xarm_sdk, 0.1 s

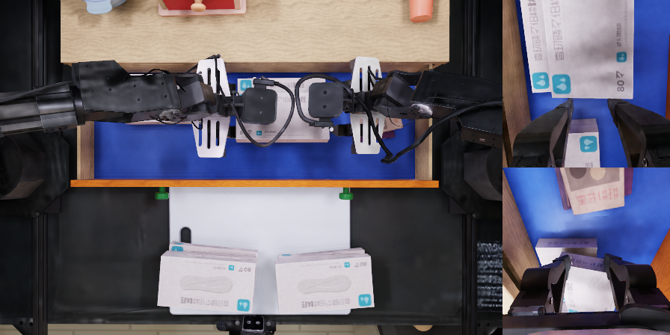R 96 -145 75, 0 34 -94, -100 0 0, 35. L 90 41 81, 0 -35 -94, -100 1 -1, 35. Camera 1 -3 755, -1 1 -100, 0 -100 -1
right.set_servo_cartesian([95.6, -145.5, 74.9, 179.9, 19.8, -89.9])
right.set_gripper_position(494)
left.set_servo_cartesian([90.2, 40.8, 81.0, -179.5, -20.4, -90.6])
left.set_gripper_position(496)

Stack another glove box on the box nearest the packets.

right.set_servo_cartesian([127.0, -135.0, 81.9, 179.4, 21.6, -91.5])
right.set_gripper_position(488)
left.set_servo_cartesian([120.5, 32.8, 76.2, -180.6, -20.8, -89.4])
left.set_gripper_position(485)
